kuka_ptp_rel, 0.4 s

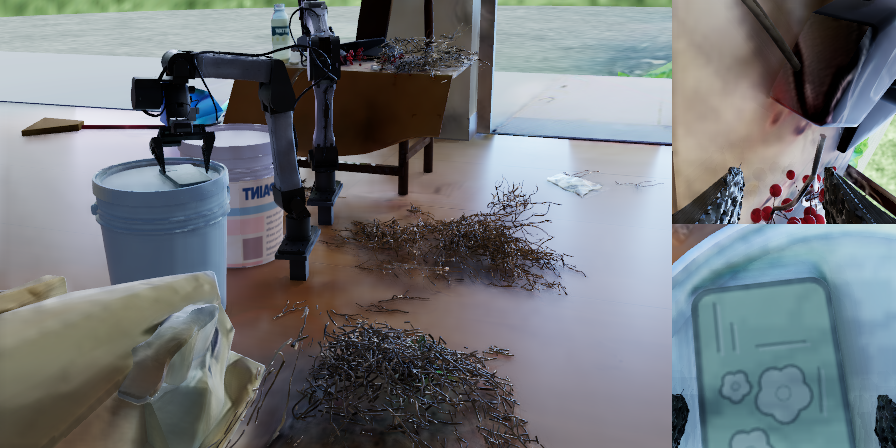R joints -148 96 103 -93 -32 -86, -206 -460 350, 22 -49 -84, -88 -47 4, 94. L joints 106 82 105 -66 26 -81, -30 580 470, 23 75 -62, -3 64 76, 41. Camera 388 -2210 820, -14 94 -32, 99 14 -1

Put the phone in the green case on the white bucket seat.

R: PTP_REL {A1 -0.10, A2 -0.36, A3 -1.81, A4 1.22, A5 -0.21, A6 0.00}
L: PTP_REL {A1 -1.06, A2 0.67, A3 -1.45, A4 2.42, A5 -0.66, A6 -0.78}
L: GRIP(39.8)
